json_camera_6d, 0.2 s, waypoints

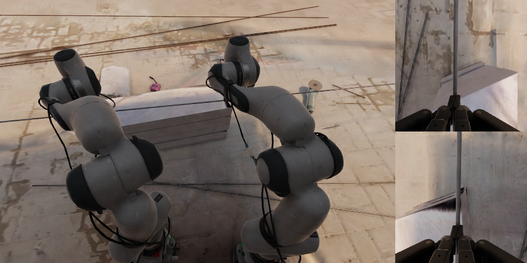R 140 -158 1118, -1 47 88, 15 87 -46, 5. L -454 -93 1056, -7 44 89, -15 -89 43, 5. Camera 1209, 2 -57 -82
{"right": {"position": [0.140, -0.158, 1.118], "rotation": [0.988, -0.130, 0.084, 0.154, 0.874, -0.460], "gripper": 0.005}, "left": {"position": [-0.454, -0.093, 1.056], "rotation": [-0.986, 0.104, -0.126, -0.149, -0.890, 0.431], "gripper": 0.005}}

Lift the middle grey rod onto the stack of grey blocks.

{"right": {"position": [0.052, -0.211, 1.153], "rotation": [0.987, -0.119, 0.104, 0.153, 0.883, -0.443], "gripper": 0.000}, "left": {"position": [-0.536, -0.123, 1.079], "rotation": [-0.990, 0.106, -0.097, -0.139, -0.880, 0.454], "gripper": 0.000}}
